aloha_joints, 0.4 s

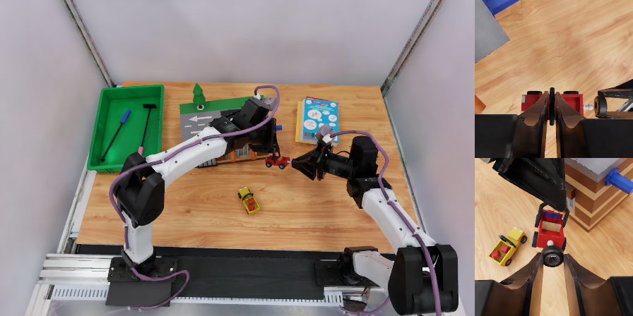R joints 5 64 34 5 -54 -13, 284 -150 181, 46 85 -26, 85 -51 -13, 23. L joints -45 109 93 -27 7 -33, 335 -87 178, 42 -61 -67, -38 -79 48, 5. Camera -164 19 960, 51 1 -86, 2 -100 0
[-0.785, 1.900, 1.619, -0.464, 0.126, -0.574, 0.05, 0.089, 1.114, 0.593, 0.082, -0.947, -0.228, 0.25]

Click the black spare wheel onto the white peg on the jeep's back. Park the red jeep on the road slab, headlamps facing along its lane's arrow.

[-0.785, 1.900, 1.619, -0.464, 0.128, -0.574, 0.00, 0.116, 1.125, 0.584, 0.115, -0.927, -0.208, 0.01]
